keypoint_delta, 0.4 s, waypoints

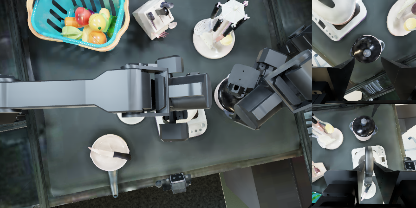R 64 541 47, 42 91 3, 7 0 -100, 16. L 244 567 71, 0 100 3, 40 -2 92, 65. Camera 702, 0 100 7, 100 0 0

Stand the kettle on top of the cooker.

R500512500503500484501499515 L500501500502500504498499496
